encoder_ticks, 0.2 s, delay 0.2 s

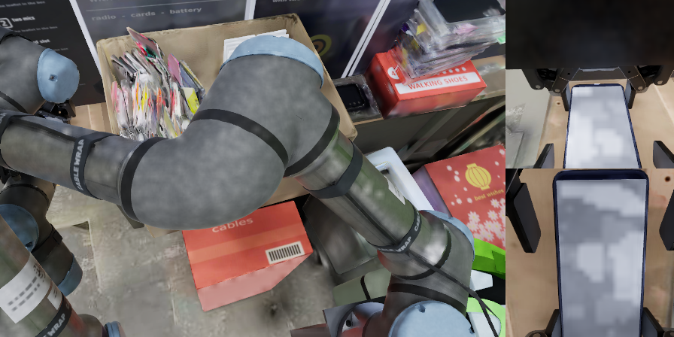R joints -34 -145 -55 -68 87 -128, 585 295 8, 6 0 -100, -5 100 0, 72. L joints -69 -131 -149 64 76 11, 516 289 23, 81 5 -58, 5 -100 -1, 88. Camera 74 -1 751, 40 -18 -90, -20 -97 10
1658,395,1424,1275,3038,596,72,1261,552,350,2776,2913,2169,88

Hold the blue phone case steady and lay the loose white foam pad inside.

1658,395,1424,1275,3038,596,88,1275,576,310,2789,2902,2177,87
